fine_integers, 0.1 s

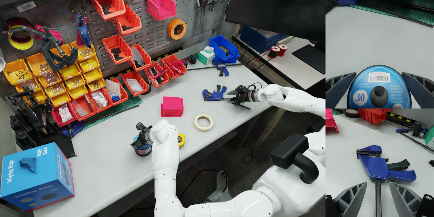R 533 -328 51, 76 24 -60, 40 -91 14, 40. L 593 299 80, 57 14 -81, 25 -97 0, 81. Camera 41 565 1125, 49 -37 -79, -59 -80 1
53349,-32803,5126,-26772,-6617,-13726,3957,59257,29875,7965,-28971,-3665,-9429,8120

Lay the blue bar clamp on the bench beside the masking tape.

52330,-32932,8031,-26781,-6619,-13697,5196,56458,29174,7678,-29159,-3705,-8998,8114
